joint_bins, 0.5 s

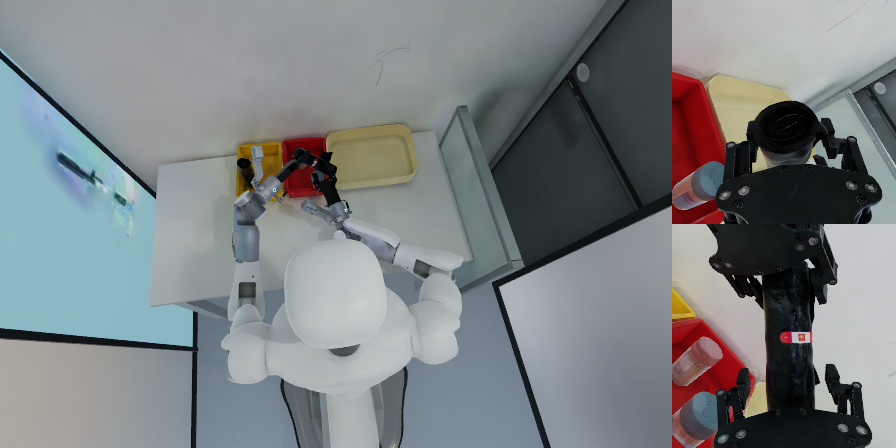R joints 46 24 -76 -87 5 25 -43, 592 9 193, 95 28 15, 5 -60 79, 70. L joints -33 12 11 -86 -74 44 3, 630 71 245, 74 -67 -10, -36 -51 78, 55. Camera -38 6 1242, 37 -3 -93, -10 -99 -1

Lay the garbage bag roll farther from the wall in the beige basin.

134 121 129 141 129 123 133 255 128 128 128 128 128 128 128 52
